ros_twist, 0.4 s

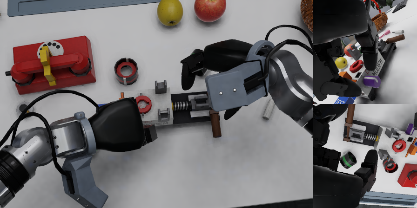R 284 -77 139, -44 27 -86, 71 69 -15, 77, tips -1 36 130, -3 125 125, -41 42 60. L 250 72 75, 34 -1 -94, 8 100 2, 31, tips 5 -64 119, 1 -109 126, -40 -49 61. Camera 54 30 776, 34 -3 -94, -8 -100 0

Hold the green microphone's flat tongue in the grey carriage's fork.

right_twist: {linear: {x: 0.000, y: 0.000, z: 0.000}, angular: {x: 0.00, y: 0.00, z: 0.00}}
right_gripper: {position: 0.082}
right_thumb: {thumb_x: 0.000, thumb_y: 0.000, thumb_z: 0.000}
right_index: {index_x: 0.000, index_y: 0.000, index_z: 0.000}
right_middle: {middle_x: 0.000, middle_y: 0.000, middle_z: 0.000}
left_twist: {linear: {x: -0.026, y: 0.109, z: -0.015}, angular: {x: 0.10, y: 0.12, z: -0.38}}
left_gripper: {position: 0.038}
left_thumb: {thumb_x: 0.000, thumb_y: 0.000, thumb_z: 0.000}
left_index: {index_x: 0.000, index_y: 0.000, index_z: 0.000}
left_middle: {middle_x: 0.000, middle_y: 0.000, middle_z: 0.000}
